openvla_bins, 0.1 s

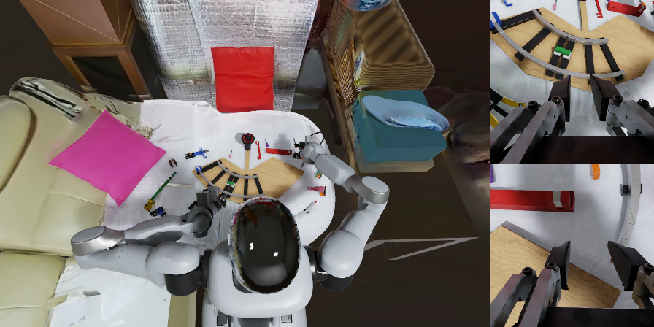R 308 -34 1502, -6 7 100, 100 6 5, 43. L -105 152 1214, 24 -21 95, 97 -3 -25, 24. Camera 1396, -1 -47 -88

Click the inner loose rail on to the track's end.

132 127 129 127 131 130 113 128 128 128 128 128 128 63
